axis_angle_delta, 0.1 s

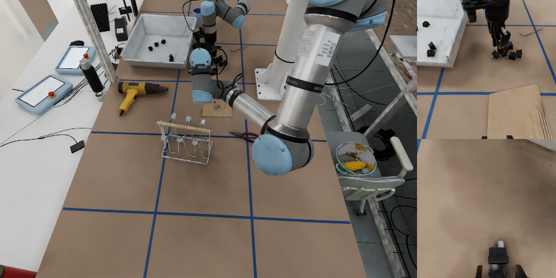R 395 -175 51, -9 5 -99, 33 -94 -8, 41. L 429 187 222, 0 -64 -77, -100 1 0, 24. Camera 377 1111 1000, 2 -57 -82, -100 -3 0

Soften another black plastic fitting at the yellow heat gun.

right position: -0.2 0.1 -2.9; rotation: -0.37 -0.92 -0.15 0.1; gripper: 4.0
left position: 0.0 0.0 0.0; rotation: -0.80 -0.02 -0.61 0.1; gripper: 2.3
